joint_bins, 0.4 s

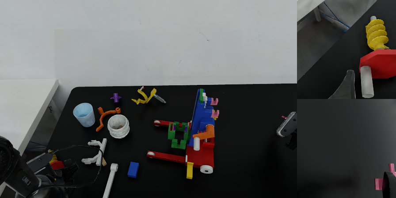R joints -34 118 -42 -41 -40 -45, 402 -454 72, 81 -6 -59, 47 -54 70, 11. L joints -22 108 -8 -57 -53 -6, 252 348 63, 62 45 -65, 59 -81 0, 75. Camera 20 25 635, 68 3 -73, -1 -100 -4

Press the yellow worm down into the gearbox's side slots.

142 120 120 132 149 152 0 128 128 128 128 128 128 193
